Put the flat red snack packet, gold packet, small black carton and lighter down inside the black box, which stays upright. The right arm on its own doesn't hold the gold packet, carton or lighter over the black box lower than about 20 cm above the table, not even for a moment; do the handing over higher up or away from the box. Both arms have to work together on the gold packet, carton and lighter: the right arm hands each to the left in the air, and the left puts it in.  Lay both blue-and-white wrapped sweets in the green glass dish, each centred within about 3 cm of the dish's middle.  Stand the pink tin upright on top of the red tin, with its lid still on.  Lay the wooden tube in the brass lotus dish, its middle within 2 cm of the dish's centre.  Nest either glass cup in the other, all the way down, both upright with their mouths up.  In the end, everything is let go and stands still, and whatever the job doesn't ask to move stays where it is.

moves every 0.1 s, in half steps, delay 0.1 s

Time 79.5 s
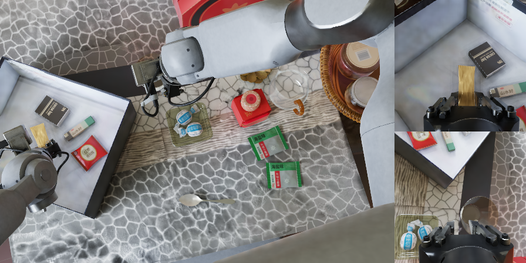C575 R476776352477596516469477592027e552636327 L404795320479588542589500545028e386674225

L502516500
L504518501500496500490
L504514501
L506508499498498500518
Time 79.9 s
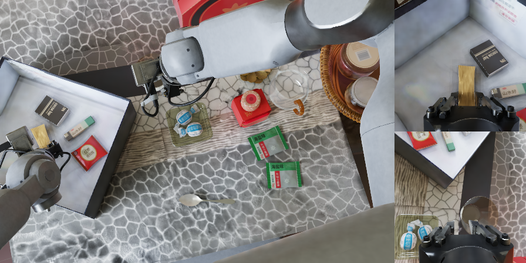C575 R476776352477596516469477592027e552636327 L404798320477588542588500548028e388675226

L502502498498500500518
L504500501500500500515
hold
hold
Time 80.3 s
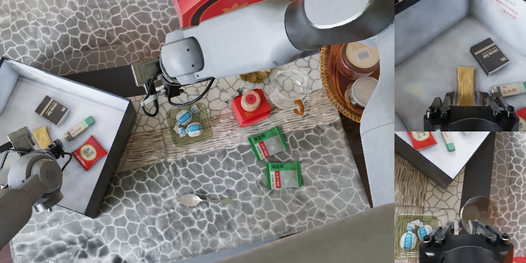C575 R476776352477596516469477592027e552636327 L404799320477588541588500548044e388676226

hold
hold
hold
hold
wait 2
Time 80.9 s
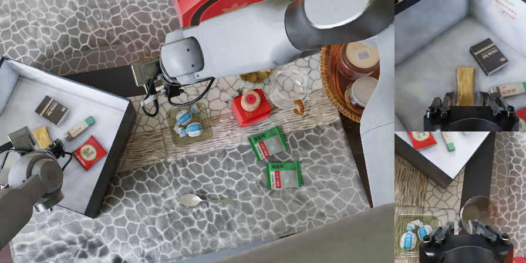C575 R476776352477596516469477592027e552636327 L404799320477588541588500548044e388676226

hold
R495518505 L500476500
R488538508 L500450500
R491542504 L497428505
R495532503 L496420507
R497522505 L499430506
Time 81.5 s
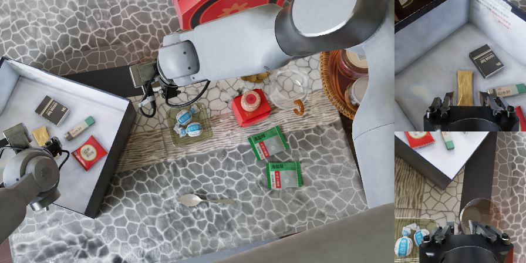C575 R474781353477596517470477592027e549641326 L404789319477588541588501548044e385672224

R496520499e503526496 L499430504
R498518498e507524497 L500426502
R498514498 L497428505e486480477
R500506502498502500474 L499428506e488482477
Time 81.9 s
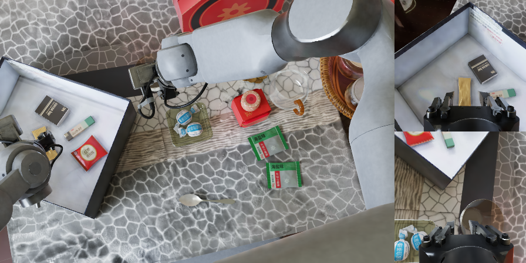C575 R473785354477596517469477592027e549645325 L404774320477588541588501548044e381665220

R498502500498500502474 L500428500
R496502497500500502484 L500450502
R506480499 L497476505
R516456503 L498496500
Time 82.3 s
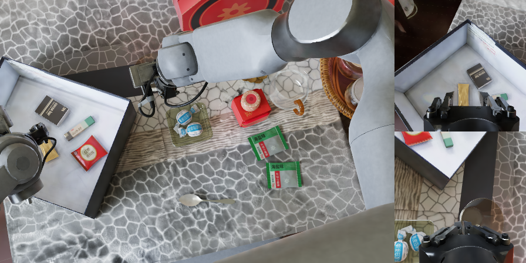C575 R474784353477596516470477593004e550643326 L404764320477588541588500548044e380663217

R517438508 L496498499
R515440505
R512452500
R508460500
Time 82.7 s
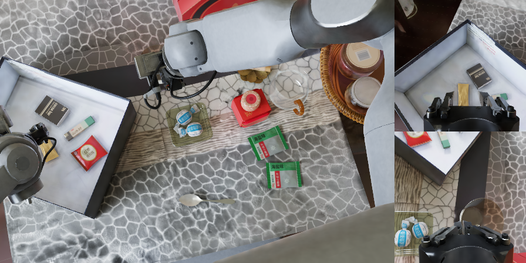C575 R477773355477596517470477592004e555636327 L404764320477588541588500548044e380662217

R508468500
R506474499
R506480501
R504484499
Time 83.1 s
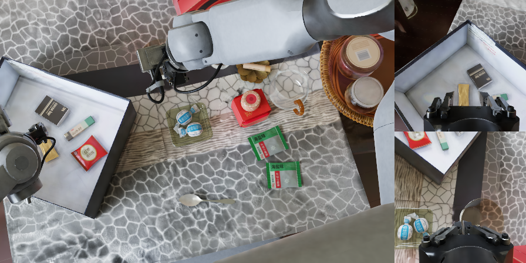C575 R479768356477596517470477592004e558631327 L404764320477588541588500548044e380662217

R504484501
R504484499
R504484501
R504488499e494480499
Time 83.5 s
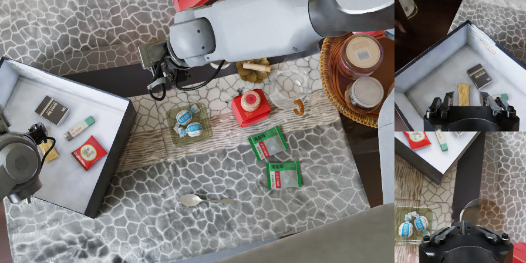C575 R480765356477596516470477592004e559629327 L404764320477588541588500548044e380662217

R502494500e490484500
hold
hold
hold
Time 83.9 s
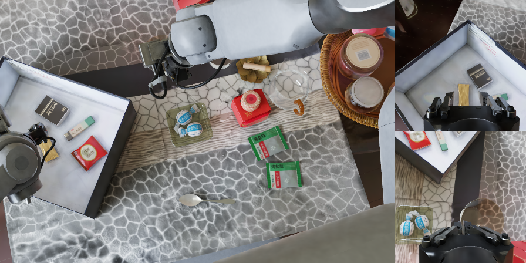C575 R480764356477596516470477593004e559627327 L404764320477588541588500548044e380662217

hold
R521500506
R542498515
R561500521
R562500519
R562500517
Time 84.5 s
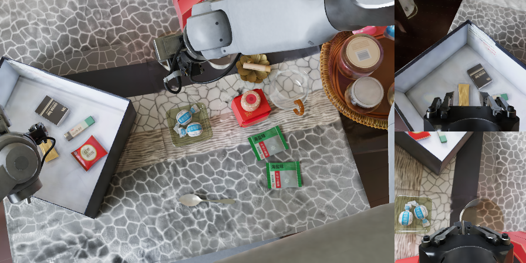C575 R488764359476596517470477592004e564625327 L404764320477588541588500548044e380662217

R562500519
R562500519
R562500519
R558500518
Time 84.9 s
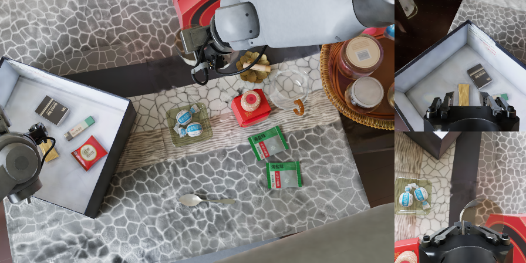C575 R502764364477596516470477592004e572623326 L404764320477588541588500548044e380662217

R546498514
R538498512
R523500507
R519500506e519506496
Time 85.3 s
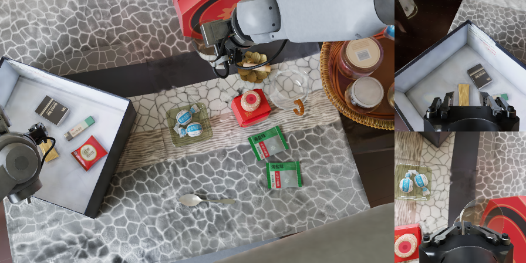C575 R509764366477596516470477592004e576622325 L404764320477588541588500548044e380662217

R519500506e521506496
R521502506
R516502503
R517502506
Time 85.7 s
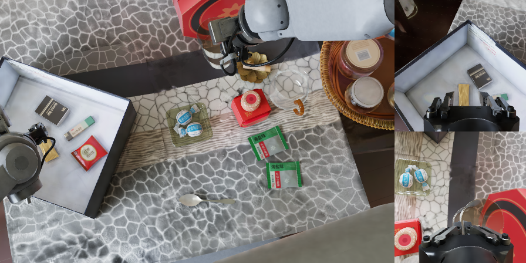C575 R512763367476596516470477592004e580622324 L404764320477588541588500548044e380662217

R519500506
R519500508
R513500505
R507500504
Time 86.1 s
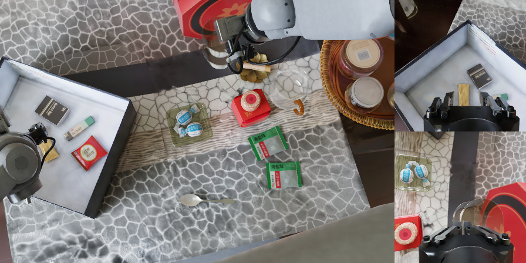C575 R515764368477596516470477593004e581622324 L404764320477588541588500548044e380662217

hold
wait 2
R500526502
R498554502
R497564495
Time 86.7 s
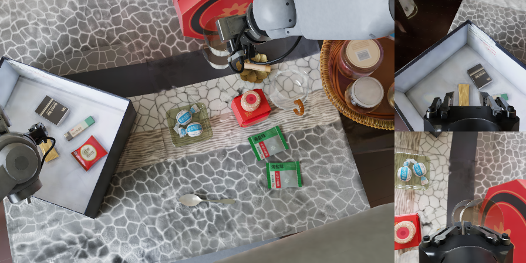C575 R515768369477596517470477592004e580625324 L404764320477588541588500548044e380662217

R498556498
R497542504
R498536500
R496528499
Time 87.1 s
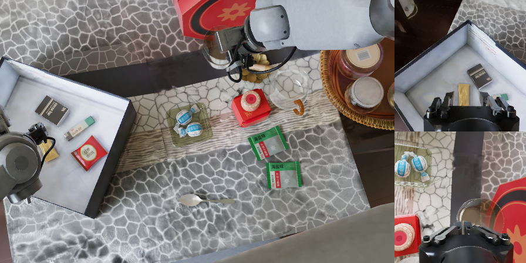C575 R515777369477596516470477593004e577632325 L404764320477588541588500548044e380662217

R496524499e500526500
R496514499500500500521e504518499
R498506498500500500521
R500502498500500500517
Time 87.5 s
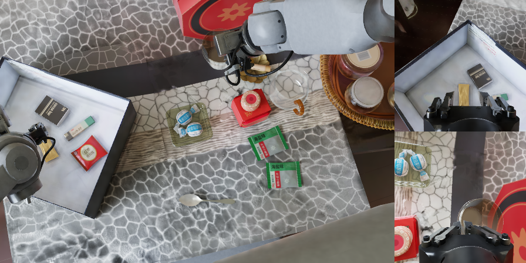C575 R515780369477596517470477592012e576636325 L404764320477588541588500548044e380662217

hold
hold
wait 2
R500476498
R500448500
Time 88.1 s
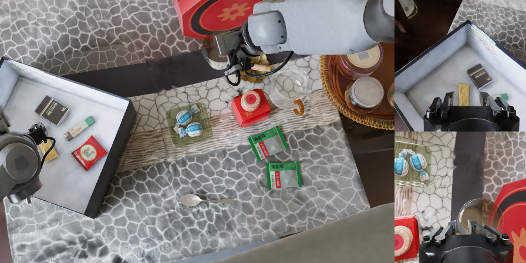C575 R515779368477596516470477593023e577634325 L404764320477588541588500548044e380662217

R497434504
R498436500
R501466496
R500488498
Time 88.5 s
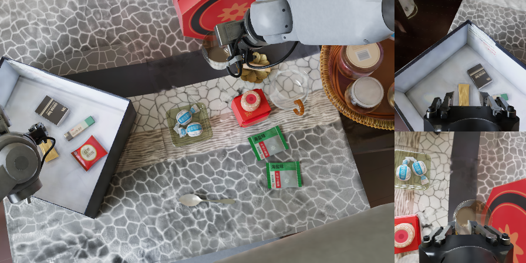C575 R514768369476596517470476592023e580628324 L404764320477588541588500548044e380662217

R503502496
hold
hold
hold
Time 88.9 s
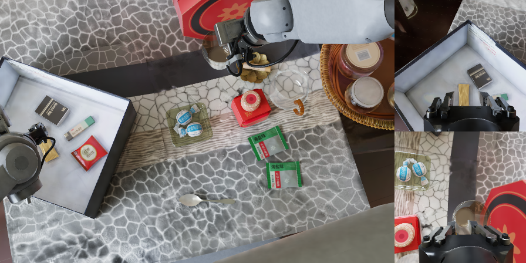C575 R514768369476596517470476592023e581627324 L404764320477588541588500548044e380662217

hold
hold
hold
hold
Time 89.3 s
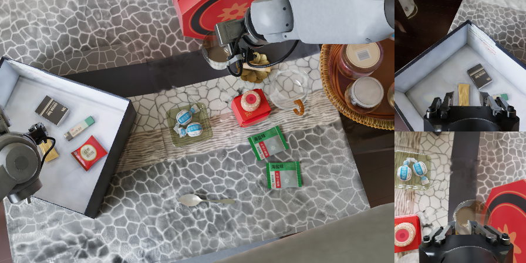C575 R515768368477596516470477592023e581627324 L404764320477588541588500548044e380662217

hold
hold
hold
hold
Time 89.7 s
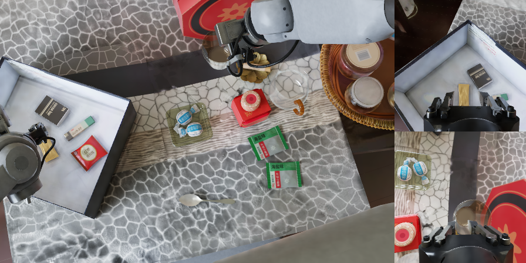C575 R515768368477596516470477592023e581627324 L404764320477588541588500548044e380662217

hold
hold
hold
hold
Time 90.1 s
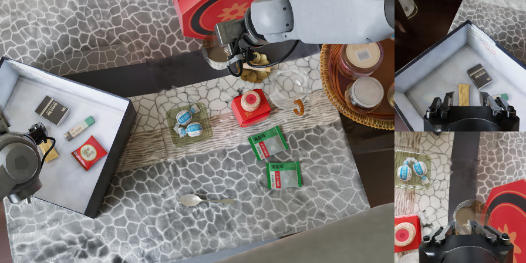C575 R515768368477596516470477592023e581627324 L404764320477588541588500548044e380662217

done
